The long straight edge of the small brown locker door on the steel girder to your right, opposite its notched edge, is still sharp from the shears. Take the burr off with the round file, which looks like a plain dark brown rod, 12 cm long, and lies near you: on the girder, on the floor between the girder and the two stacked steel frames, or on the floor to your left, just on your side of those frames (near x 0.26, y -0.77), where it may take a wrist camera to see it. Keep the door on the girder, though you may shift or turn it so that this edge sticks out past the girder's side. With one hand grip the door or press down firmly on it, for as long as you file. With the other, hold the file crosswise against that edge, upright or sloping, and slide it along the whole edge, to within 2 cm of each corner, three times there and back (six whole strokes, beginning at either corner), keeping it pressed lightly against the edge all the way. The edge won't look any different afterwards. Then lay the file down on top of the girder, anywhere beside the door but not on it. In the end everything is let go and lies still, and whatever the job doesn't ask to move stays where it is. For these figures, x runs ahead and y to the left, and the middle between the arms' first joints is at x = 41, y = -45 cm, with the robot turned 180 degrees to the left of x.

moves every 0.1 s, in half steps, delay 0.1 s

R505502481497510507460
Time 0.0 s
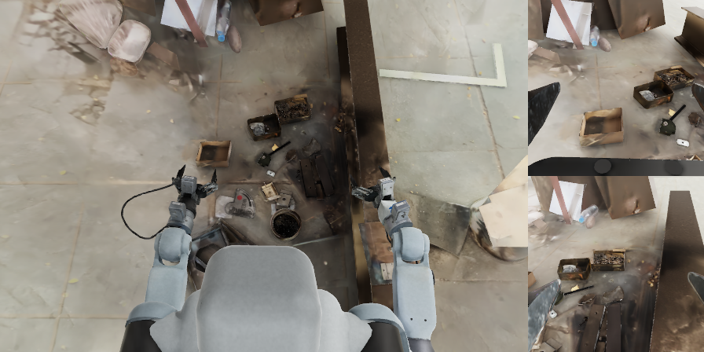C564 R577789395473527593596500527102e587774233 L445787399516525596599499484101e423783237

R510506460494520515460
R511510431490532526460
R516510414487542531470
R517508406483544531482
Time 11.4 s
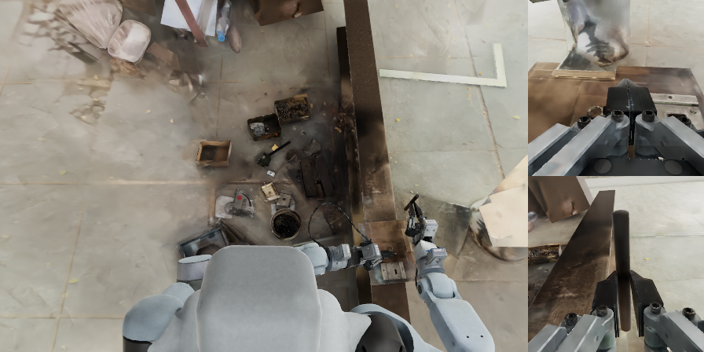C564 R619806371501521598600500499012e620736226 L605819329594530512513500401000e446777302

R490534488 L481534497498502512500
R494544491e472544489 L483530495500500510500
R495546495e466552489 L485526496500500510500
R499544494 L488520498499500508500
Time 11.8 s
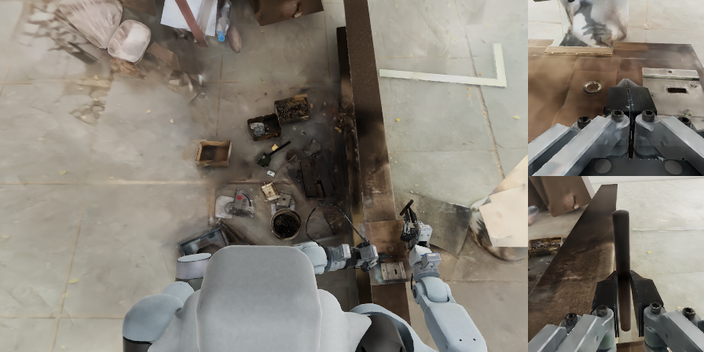C564 R617813369500522598600500500012e617740225 L602824329592537511512500401000e445777303

R499540494 L490516500499500506500
R497532492 L490518500
R496524490 L490518500499500506500
R498512490e480518487 L490518502499500506500e496494513
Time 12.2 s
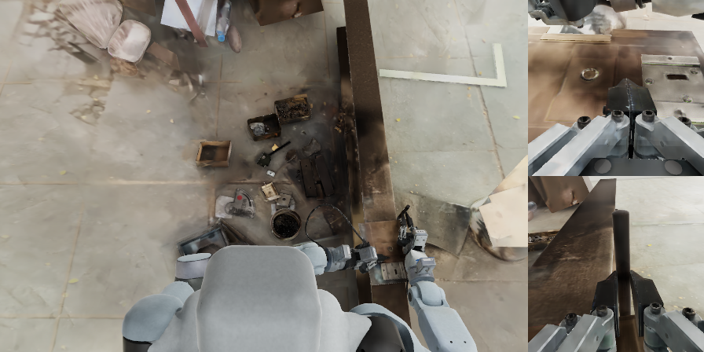C564 R616820368501522598600500499012e613746225 L601827328591540511512500401000e445777303

R500508490e479516483 L490516502499500506500e496492513
R508504487 L490518500501500506500
R510502484 L488520500501500506500
R513502484 L488520500
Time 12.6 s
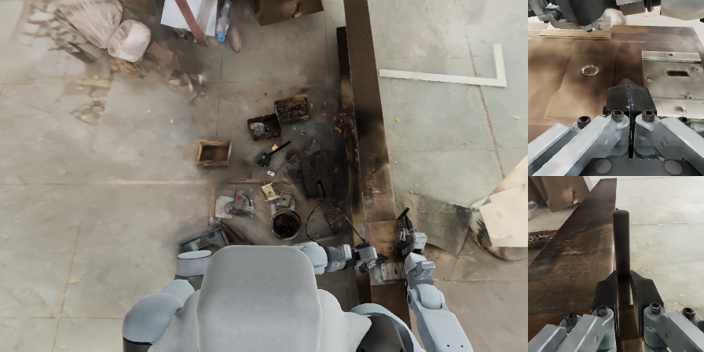C564 R616821366501522598600500499012e611748222 L601827328590542511512500401000e445776305

R519502483 L488520502
R527504479e487502484 L488518502
R534506474e485504480 L488520504
R539506467 L488520504
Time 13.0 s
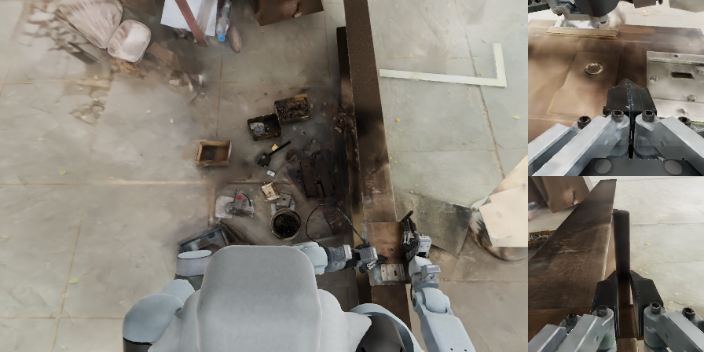C564 R619820363500521598600500500012e611747220 L601827328590542510511500401000e445776305

R540506463 L488520504
R535508458 L488518504
R533510456e481500473 L488518504
R531510454e475504470 L488518504
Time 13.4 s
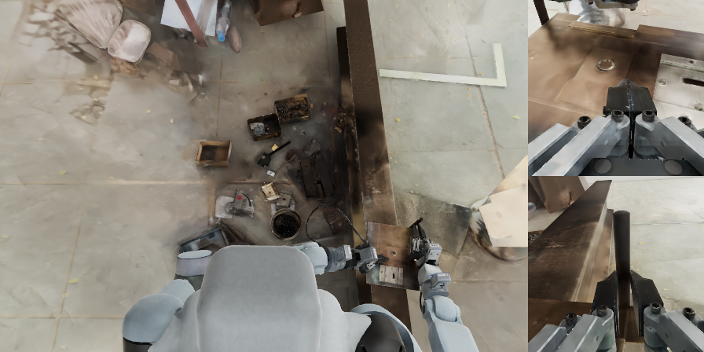C564 R625820356500521598600500500012e610745217 L601827328590542510511500401000e445776305

R533508452 L488518504
R529506453 L488518504
R524508451 L488518504e495494509
R520510448e468506467 L489518506e496494511
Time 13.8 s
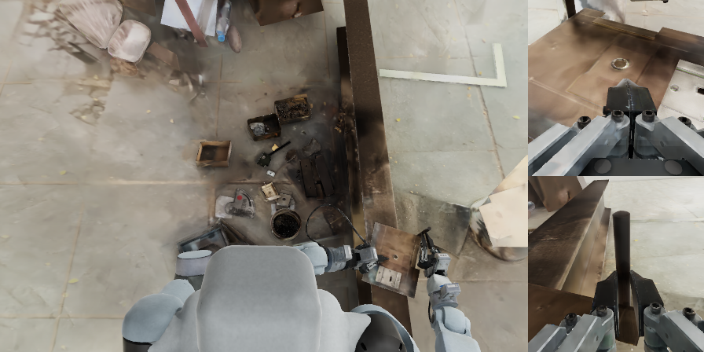C564 R631820347500521598600500500012e606744211 L601827328590542510512500401000e445776305

R517510446e460510464 L489518506
R515508447 L488518504
R514504449 L488518504
R507506446 L488518504
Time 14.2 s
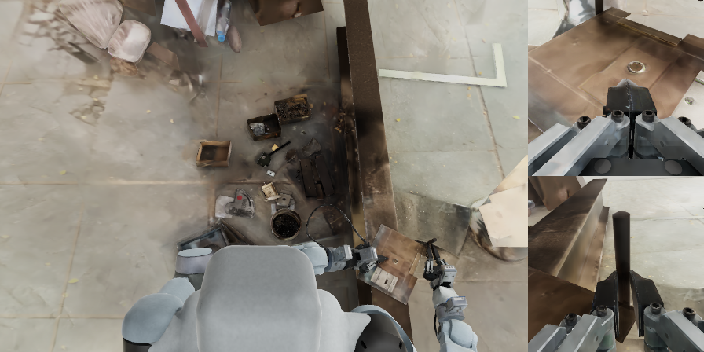C564 R633820339500521598600500500012e601745206 L601827328590542510511500401000e445775306

R503508445e458508466 L488518504
R497510446e449514464 L488518504
R499506447 L488518504
R494502450 L490518504
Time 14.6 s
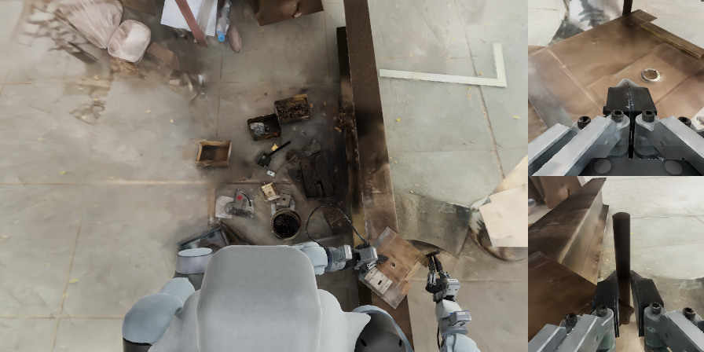C564 R633821330501521598600500499012e595745200 L601827328590542510511500401000e445775306

R487506449e457502471 L490518504
R482506450e448510470 L490518504
R482504452 L490518502
R478502455 L490518502
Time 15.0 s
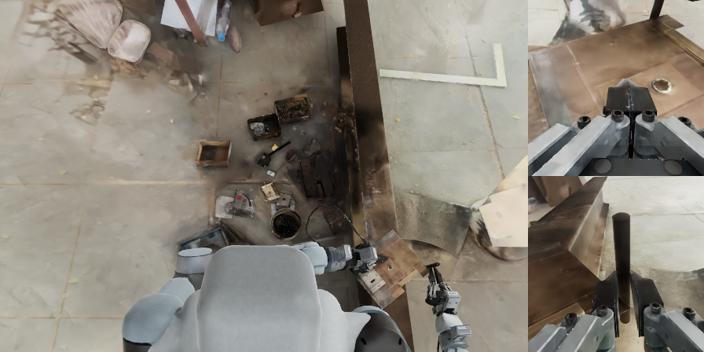C564 R631821319501521598600499499012e586745195 L601827328590542511511500401000e445775306

R472504454e451502474 L490518502
R466504457e441508473 L490518502
R469502461 L490518500
R470500468 L490518500
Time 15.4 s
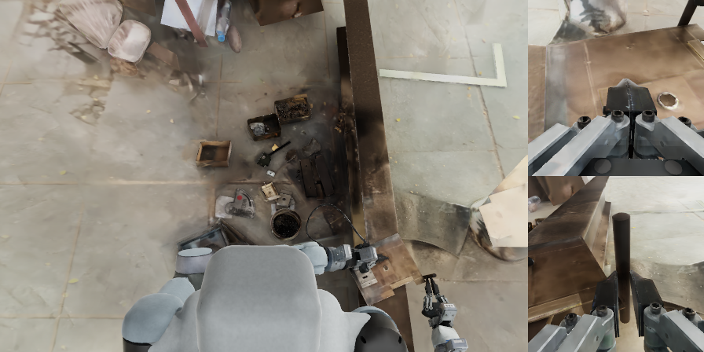C564 R627821312501522598600499499012e579745190 L601827328590542511512500401000e445775306

R466502469e455502483 L490518500
R470502477e453508488 L490518500
R477502484 L490518500
R485498494 L490518500
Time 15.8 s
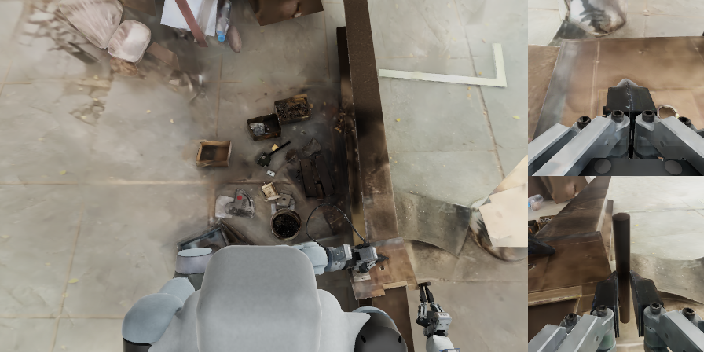C564 R622821306501522598600500499012e572744187 L601827328590542511512500401000e445775306

R487500496 L490518500
R489500498 L490518500
R492502499e488506500 L490518500e497496507
R492502499e488506500 L490518500e497496507
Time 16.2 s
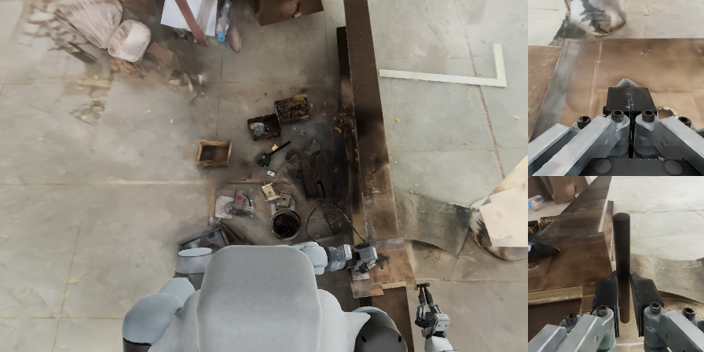C564 R620821305501522598600499499012e570744187 L601827329590542511512500401000e445775307

R496502501 L490518500
R496500503 L490518500
R496500503 L490518500
L490518500
L490518500
L490518500
L490518500
L490518500
R507502503494500501490 L500496500499500496500
R515502508488500500490 L508476501500500488500
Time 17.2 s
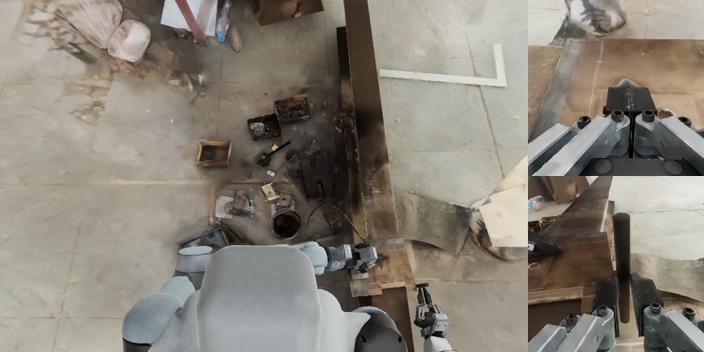C564 R620821306501523597600500499012e570744187 L601827329590542511512500401000e445774308

R526498522482500499490 L495464468501512496500
R533496537478502500490 L483456434503524506500
R518490558488500498490 L472460416507532515500
R501490569 L464470409506534521500
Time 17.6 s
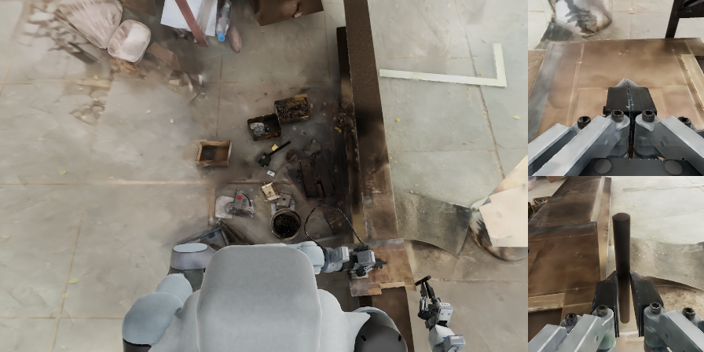C564 R623822311501535594600501499012e575742187 L597824321589545502502501400000e441772311

R496496574 L460476407506536525500
R496496576 L461478409506536525500
R497494578 L461478409506534525500e513462542
R497494578 L462480407504534526500
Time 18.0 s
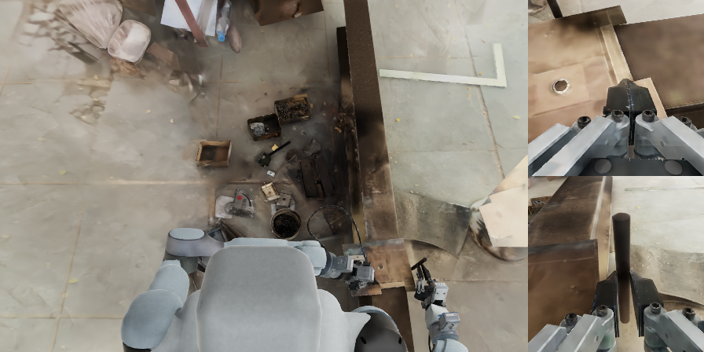C564 R622822327501536593600501499012e580748193 L586824302574565483475502403000e440764320

R497494578 L469476414504532522500
R496496576 L474480427503528520500
R496496576 L485512460502516510500
R496496576 L496540488502506500500e508490509
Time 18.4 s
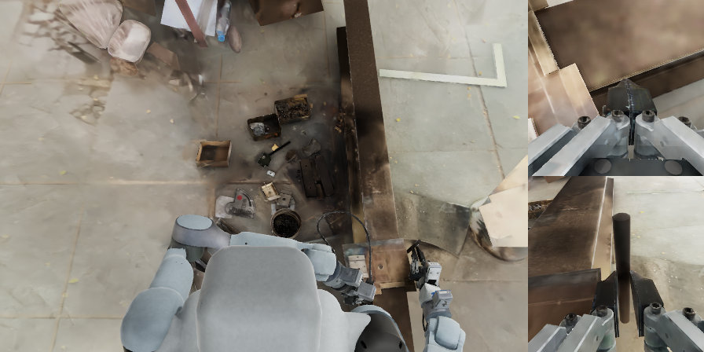C564 R620822340500536593600501499012e583753199 L580823290561574473460500409000e444759326

R496496563 L493550509e501492508
R496498549 L495536517
R491500520 L494514527500498500500
R486500500 L487502533500494500500
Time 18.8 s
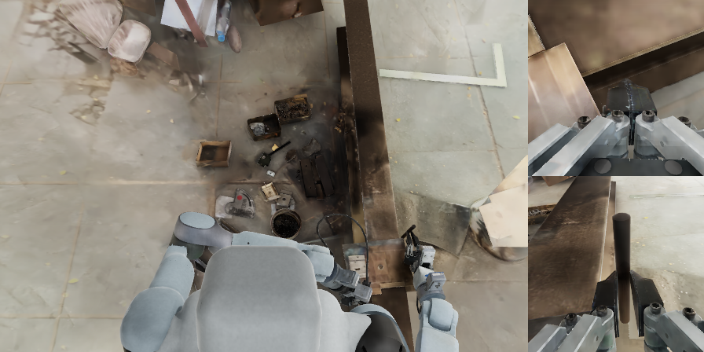C564 R618821352500535594600500500012e585758205 L578832292560575473459500409000e444757327

R484500488 L485494533500492498500
R488502486 L483492531500490500500
R501500482 L483492533500490500500e477486510
R513500480 L484490535500490500500e478484512
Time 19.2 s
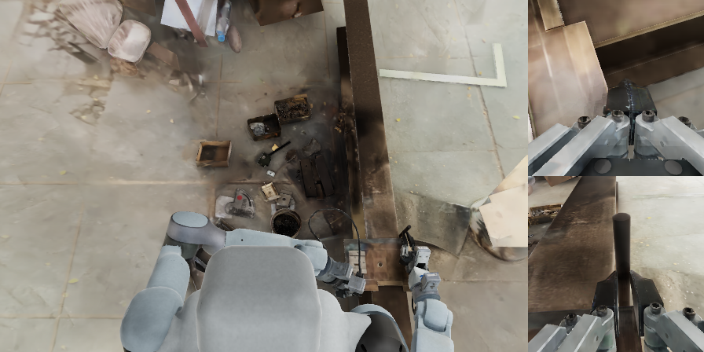C564 R614821350500535594600501500012e583758203 L574832299561576477465499406000e440757328

R520500474 L483492541500488500500
R521502470 L482492539500488500500
R524504463 L487492541500488500500
R526504461 L488492538500488500500e486482512
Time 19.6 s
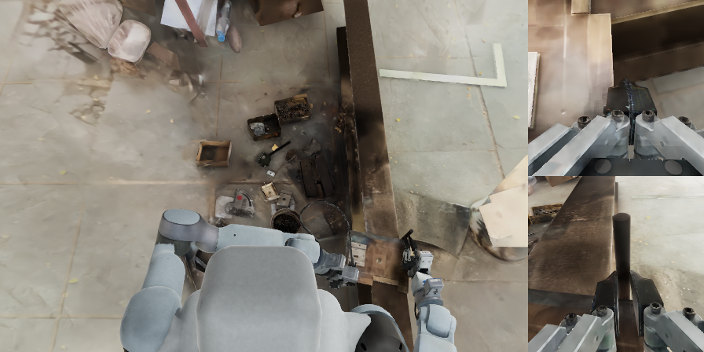C564 R616821346500535594600500500012e583756201 L570832308561577482473499404000e435755329

R530504461 L492490540500488500500e490476516
R530504463 L491490542502490502500
R530504461 L494492539500488500500
R528504461 L496492539500488500500
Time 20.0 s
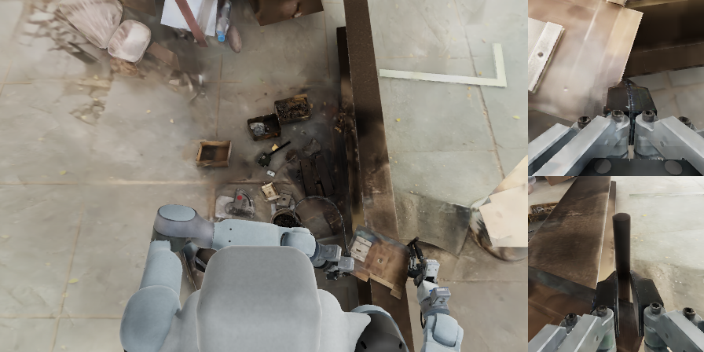C564 R619821340500535594600501500012e583753198 L567832316561578488482499402000e433752331

R526504459 L500492538500488500500e500480514
R522504460 L502492538500488500500e505474519
R519504458 L505492544502490502500
R519504456 L511490541502490500500
